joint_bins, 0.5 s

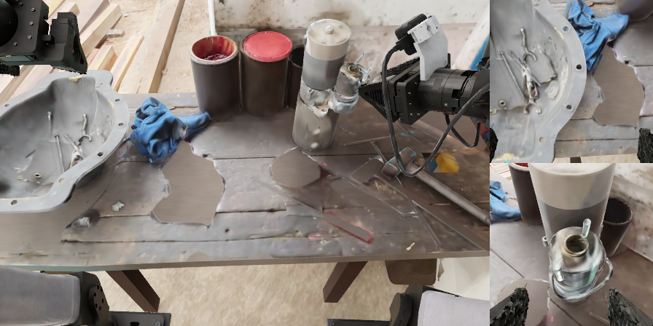R joints -16 69 52 -23 -47 -36, 345 -201 235, 71 55 -45, 64 -77 7, 55. L joints 13 76 98 -85 7 9, 269 273 318, 47 -1 -88, 2 -100 3, 94. Camera -90 -7 567, 62 3 -78, 4 -100 -1

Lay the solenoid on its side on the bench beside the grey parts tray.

144 142 122 163 139 146 150 128 128 128 128 128 128 255
